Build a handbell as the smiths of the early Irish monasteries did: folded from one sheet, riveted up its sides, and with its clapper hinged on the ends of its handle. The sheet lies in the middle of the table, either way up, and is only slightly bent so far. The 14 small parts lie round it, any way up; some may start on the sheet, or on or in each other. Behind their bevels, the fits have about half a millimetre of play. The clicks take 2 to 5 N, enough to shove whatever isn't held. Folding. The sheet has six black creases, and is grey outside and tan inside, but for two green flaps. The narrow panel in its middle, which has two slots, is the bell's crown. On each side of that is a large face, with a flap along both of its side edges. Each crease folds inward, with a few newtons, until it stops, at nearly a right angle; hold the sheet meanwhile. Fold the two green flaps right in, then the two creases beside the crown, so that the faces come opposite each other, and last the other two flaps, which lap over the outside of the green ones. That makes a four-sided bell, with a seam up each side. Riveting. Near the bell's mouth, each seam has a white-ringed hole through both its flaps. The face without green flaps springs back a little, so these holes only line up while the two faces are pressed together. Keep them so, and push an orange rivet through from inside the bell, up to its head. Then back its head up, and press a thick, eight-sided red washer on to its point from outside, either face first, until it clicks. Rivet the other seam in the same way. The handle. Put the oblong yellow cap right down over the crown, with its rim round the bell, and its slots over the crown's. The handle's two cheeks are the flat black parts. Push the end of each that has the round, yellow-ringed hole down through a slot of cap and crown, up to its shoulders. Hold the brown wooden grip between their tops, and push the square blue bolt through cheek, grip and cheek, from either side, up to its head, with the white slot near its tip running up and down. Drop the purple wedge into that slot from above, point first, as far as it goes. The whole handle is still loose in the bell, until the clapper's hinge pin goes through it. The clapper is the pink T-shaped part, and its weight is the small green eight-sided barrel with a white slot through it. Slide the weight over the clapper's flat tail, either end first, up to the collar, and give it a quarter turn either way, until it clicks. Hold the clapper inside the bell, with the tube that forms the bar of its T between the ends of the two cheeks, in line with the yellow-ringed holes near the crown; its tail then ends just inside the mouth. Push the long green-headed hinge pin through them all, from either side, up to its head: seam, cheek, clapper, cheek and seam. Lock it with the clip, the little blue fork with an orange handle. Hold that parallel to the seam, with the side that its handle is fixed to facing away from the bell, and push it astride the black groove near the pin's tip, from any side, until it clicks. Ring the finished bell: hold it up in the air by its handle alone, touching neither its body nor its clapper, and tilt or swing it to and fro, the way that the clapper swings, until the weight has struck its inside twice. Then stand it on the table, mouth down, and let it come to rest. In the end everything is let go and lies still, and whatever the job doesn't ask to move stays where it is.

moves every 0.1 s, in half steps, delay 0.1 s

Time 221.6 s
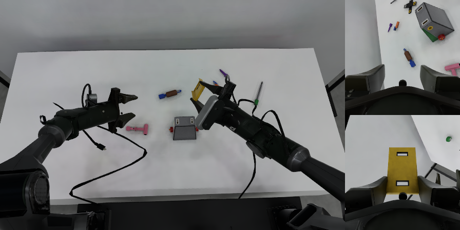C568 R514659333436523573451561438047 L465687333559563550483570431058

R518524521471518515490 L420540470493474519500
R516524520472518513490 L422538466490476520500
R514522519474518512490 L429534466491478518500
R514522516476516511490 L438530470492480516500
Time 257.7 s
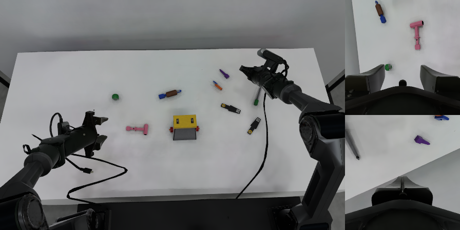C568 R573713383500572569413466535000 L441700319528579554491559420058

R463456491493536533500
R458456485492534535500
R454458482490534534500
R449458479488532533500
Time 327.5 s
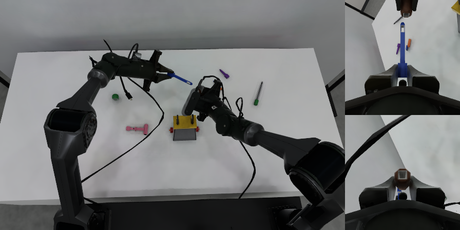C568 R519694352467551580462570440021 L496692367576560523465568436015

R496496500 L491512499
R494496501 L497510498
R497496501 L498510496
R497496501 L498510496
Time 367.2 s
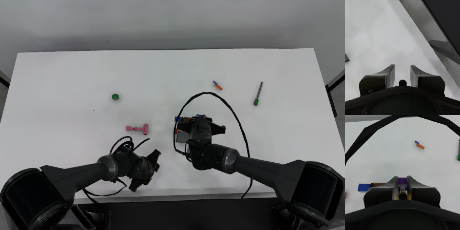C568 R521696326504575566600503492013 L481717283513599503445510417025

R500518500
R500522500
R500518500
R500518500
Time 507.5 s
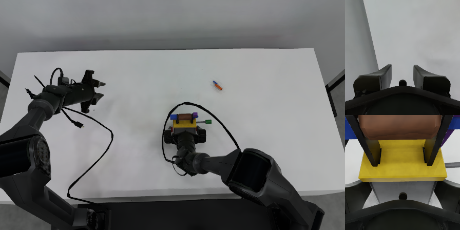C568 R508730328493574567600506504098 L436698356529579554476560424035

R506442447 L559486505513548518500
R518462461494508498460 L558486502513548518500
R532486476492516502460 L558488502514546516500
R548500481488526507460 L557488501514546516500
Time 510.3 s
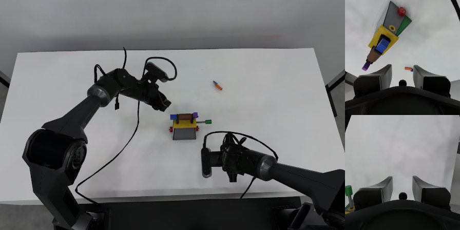C568 R543713296504597526504526403030 L491694339554582518440523576035

R509504475489530510500 L526492486509528504500
R506506480493522507500 L521492490506520502500
R505506482493518507500 L517492492505518503500
R506506483493518507500 L515492491505516503500
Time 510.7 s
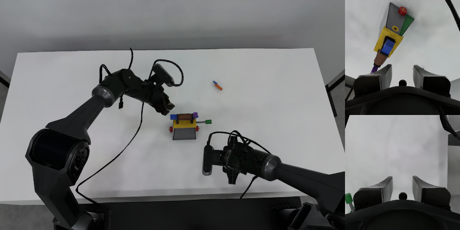C568 R543712294503598522490522403030 L494694337554583515450518584035

R505506482493518507500 L516492489506518502500
R504506483493520507500 L518494490506518502500
R504506483491520506500 L518492490506518502500
R503506485492516505500 L514492493504514500500
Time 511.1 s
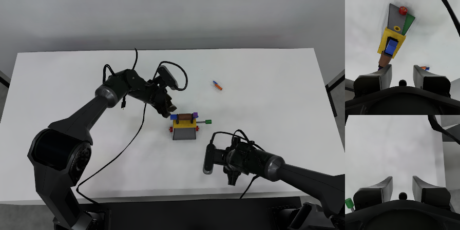C568 R544712292501598520481519404030 L496694336554583513457514589035

R503506488495510504500 L510494495503510499500
R504506491496506502500 L506494499
R503506492 L504494500
R502506494 L504494500
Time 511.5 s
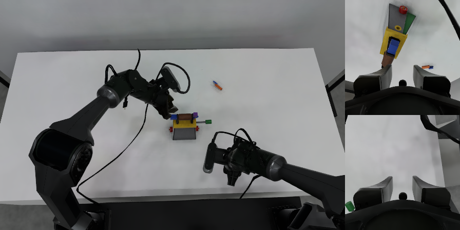C568 R544712291500598518477517404030 L497694335554584512462512592035

R503506492 L504492500
R502506494 L503494499
R500504496 L503496499
hold
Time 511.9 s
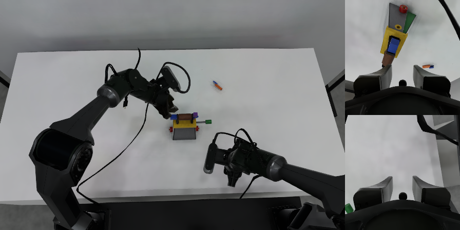C568 R545712291500599517476516404030 L497693335554583511462512592035

hold
R500500493497516505500 L514498490505514503500
R500498486491530511500 L527500480511530505500
R499494483489540514500 L534502472515540507500
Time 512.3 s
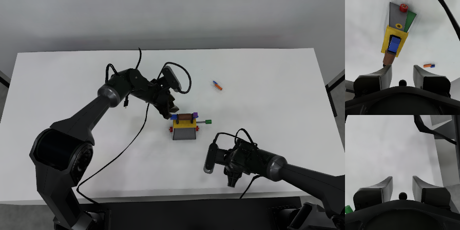C568 R545713290500599515471515405030 L498693335554583510466511593035

R496492483488544516500 L537506469516544508500
R494492484488544516500 L533518474515538507500
R494492487487544513500 L530530479513532506500
R493490488487546513500 L516526489507518504500
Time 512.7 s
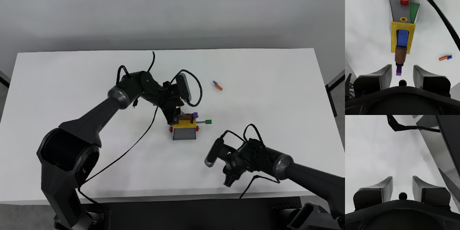C568 R544712288494599510448505415030 L505694330554584504488503599035

R491490492487546513500 L506516499505508503500
R491490496487546513500 L500506504
R488490500485544512500 L497502508
R486488503485544512500 L497502508
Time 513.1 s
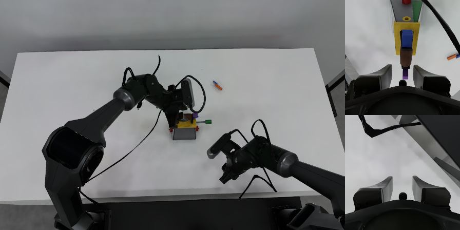C568 R543711287489599504427495432030 L506697328553585501495502600035

R486486507485544512500 L497502508
R482486513486546510500 L498502506
R483486515486546510500
R483488520486546510500
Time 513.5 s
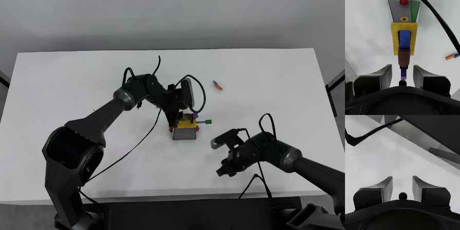C568 R541709288483599500413485453030 L506697329553585503494500600035

R483490520485544509500
R482490524485544509500
R483490527484544511500
R485490531482544510500
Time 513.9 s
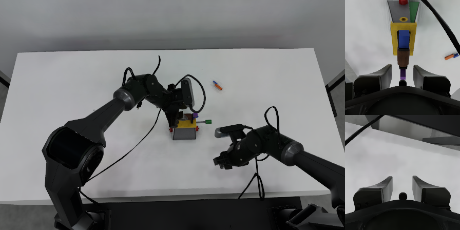C568 R539707291478597497405478479030 L506697329553585503494500600035

R487490532483544508500
R487490535483544508500
R488490537483544508500
R488492540481544507500
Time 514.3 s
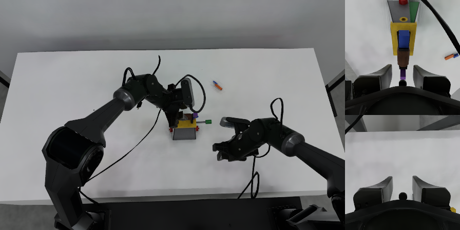C568 R538706296472596494404472507030 L506697329553585503494500600035

R489492543481544507500
R492494545480544509500
R495494549480544509500
R496496550478542508500
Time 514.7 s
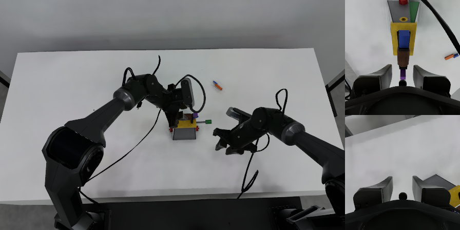C568 R537706303466594492411471535030 L506697329553585503494500600035

R496496550478542508500
R499496549478542508500
R502496549478542508500
R504498550478542508500
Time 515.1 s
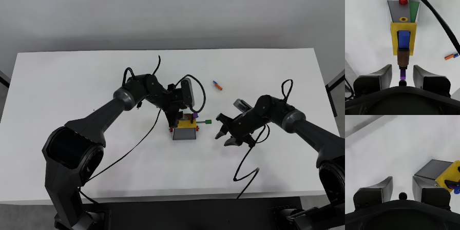C568 R538705311461592491424473559030 L506697329553585503494500600035

R504498550480542509500
R504498550479542510500
R505498551479542510500
R507500552476542511500
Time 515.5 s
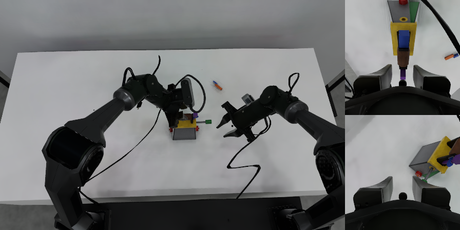C568 R539706319455589491442478579030 L506697329553585503494500600035

R507502552476542511500
R508502550477540514500
R509502549477540514500
R507504548477540514500
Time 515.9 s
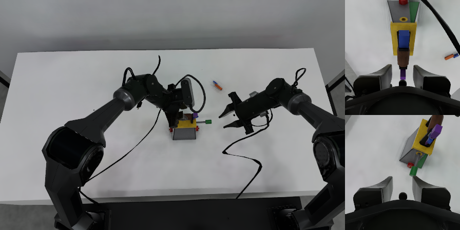C568 R541707328447585492465486593030 L506697329553585503494500600035

R507506548477540514500
R496516536477540514500
R484526525479538515500
R483520515486524510500
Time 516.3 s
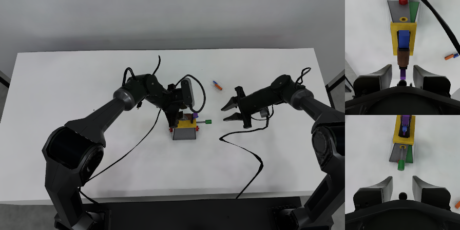C568 R542709334439579495491499600030 L506697329553585503494500600035

R484520502492514505500
R484518492497506501500
R483518486
R481516485
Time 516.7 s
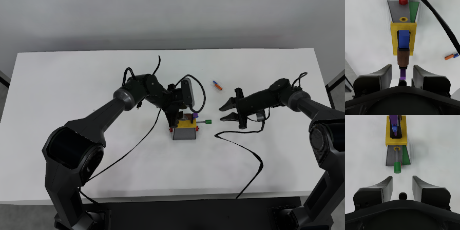C568 R541712334437578497498502600030 L506697329553585503494500600035

R480514487
R481512488
R483510489
R483510489
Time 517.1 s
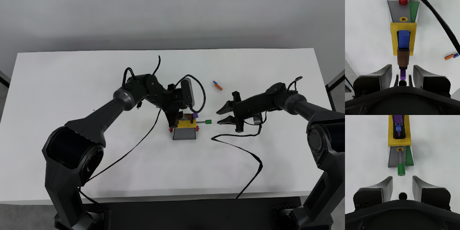C568 R538714332437578497499503600030 L506697329553585503494500600035

R487508491
R491504496
R494502498
R494502498
